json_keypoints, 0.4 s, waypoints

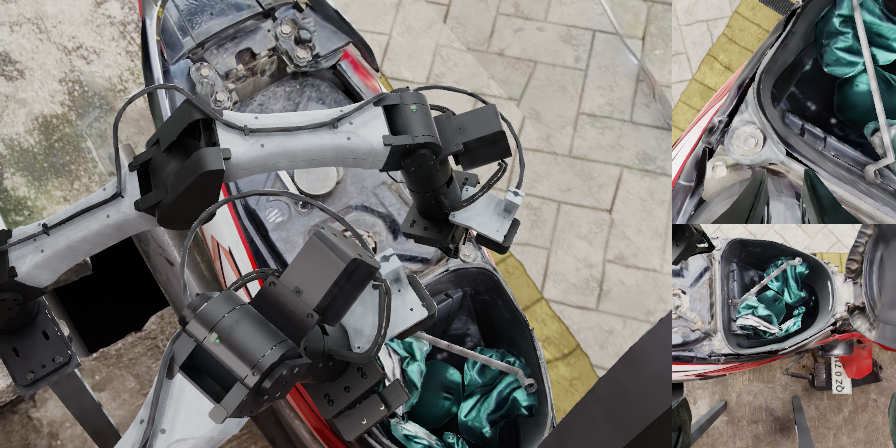R 275 -161 522, 49 -2 -87, -3 -100 1, 98. L 512 -25 246, 16 -33 -93, -85 -52 4, 19. Camera 81 -414 1444, 24 37 -90, 84 -54 0
{"right": {"points": [215.8, -158.8, 626.1, 276.6, -102.0, 521.4, 273.5, -220.0, 522.1]}, "left": {"points": [493.3, 14.9, 357.1, 495.7, -34.9, 246.3, 528.6, -14.9, 244.7]}}

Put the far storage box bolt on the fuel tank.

{"right": {"points": [215.7, -158.8, 626.1, 276.5, -101.9, 521.5, 273.4, -220.1, 522.2]}, "left": {"points": [521.7, 34.4, 328.3, 523.8, -25.4, 222.6, 560.2, -13.7, 223.6]}}
